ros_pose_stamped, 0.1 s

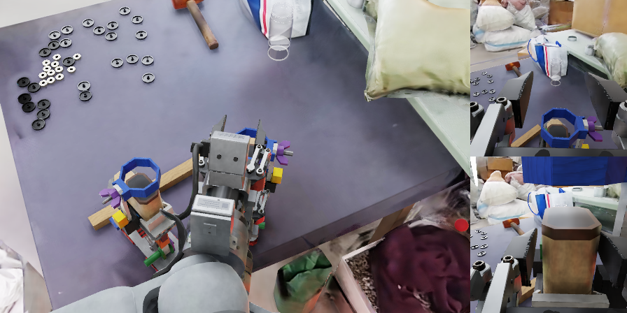R 540 -170 264, 84 -55 1, -55 -84 -5, 53. L 494 -136 461, 82 -55 -17, -56 -83 -1, 51. Camera 107 52 1030, 50 -23 -84, -42 -91 0
right_pose: {position: {x: 0.5402, y: -0.1700, z: 0.2635}, orientation: {x: 0.669, y: -0.219, z: 0.686, w: 0.186}}
right_gripper: {position: 0.0527}
left_pose: {position: {x: 0.4937, y: -0.1359, z: 0.4609}, orientation: {x: 0.732, y: -0.226, z: 0.615, w: 0.184}}
left_gripper: {position: 0.0510}

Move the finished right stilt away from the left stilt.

right_pose: {position: {x: 0.5464, y: -0.1751, z: 0.2635}, orientation: {x: 0.669, y: -0.219, z: 0.685, w: 0.187}}
right_gripper: {position: 0.0497}
left_pose: {position: {x: 0.4938, y: -0.1358, z: 0.4608}, orientation: {x: 0.732, y: -0.227, z: 0.615, w: 0.184}}
left_gripper: {position: 0.0505}
